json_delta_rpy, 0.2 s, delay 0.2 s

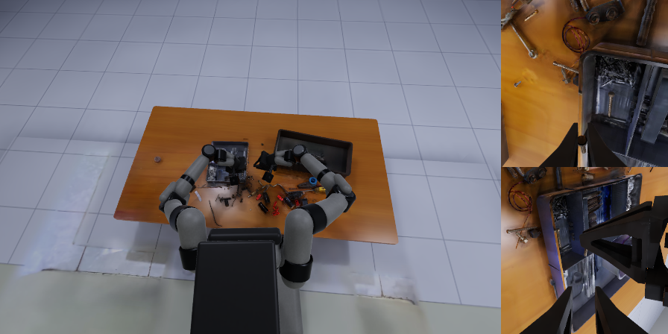R 468 -36 137, 11 70 -70, 11 69 71, 16. L 473 36 77, 7 -36 -93, 3 93 -36, 6. Camera -160 -28 1261, 48 2 -87, -1 -100 -2

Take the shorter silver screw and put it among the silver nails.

{"right": {"position": {"x": 0.3, "y": -5.6, "z": 1.6}, "rotation": {"roll": -2.8, "pitch": 0.2, "yaw": 0.2}, "grip": 0.19}, "left": {"position": {"x": 4.3, "y": 4.3, "z": -7.3}, "rotation": {"roll": 6.3, "pitch": 1.4, "yaw": -0.4}, "grip": 0.00}}
